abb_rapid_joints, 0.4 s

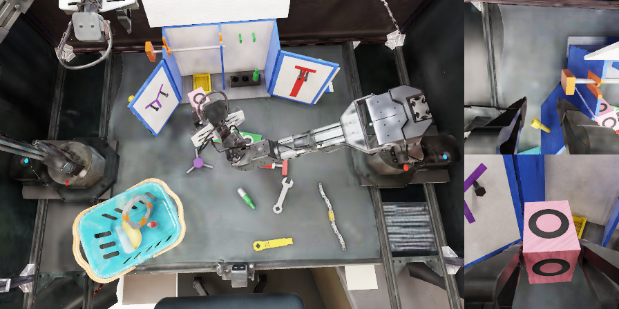R joints 6 31 2 94 -62 -62, 138 85 142, 84 44 -31, 47 -88 -1, 43. L joints 55 -4 -8 0 101 140, 275 264 293, 0 -1 -100, 4 -100 1, 32. Camera -182 14 814, 25 -1 -97, -5 -100 -1
T_ROB_R: MoveAbsJ [5.7,30.9,1.6,94.3,-62.3,-62.3], vmax, fine, tool0;
T_ROB_R: g_MoveTo 43.5;
T_ROB_L: MoveAbsJ [54.9,-4.0,-7.7,-0.1,100.9,139.9], vmax, fine, tool0;
T_ROB_L: g_MoveTo 32.2;

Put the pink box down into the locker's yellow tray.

T_ROB_R: MoveAbsJ [0.3,40.4,-13.6,100.0,-69.2,-67.9], vmax, fine, tool0;
T_ROB_R: g_MoveTo 37.5;
T_ROB_L: g_MoveTo 32.5;
